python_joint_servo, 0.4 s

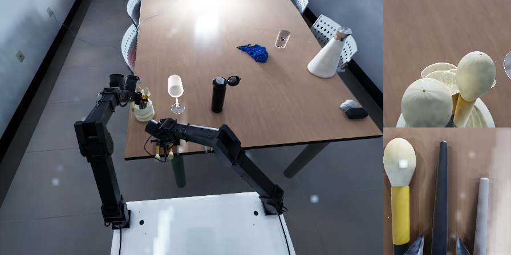R joints 56 141 119 -53 21 51, 348 102 13, 42 -2 -91, 3 -100 3, 27. L joints -2 121 103 -31 16 17, 554 246 127, 61 -30 -73, -42 -91 2, 13. Camera -179 22 881, 57 -3 -82, -8 -100 -2
right.servo_j([0.970, 2.454, 2.072, -0.929, 0.374, 0.895])
right.gripper.move(0.027)
left.servo_j([-0.027, 2.107, 1.803, -0.543, 0.286, 0.304])
left.gripper.move(0.013)

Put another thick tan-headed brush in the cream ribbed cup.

right.servo_j([0.968, 2.457, 2.075, -0.924, 0.374, 0.895])
left.servo_j([-0.025, 2.097, 1.798, -0.536, 0.284, 0.312])
left.gripper.move(0.000)
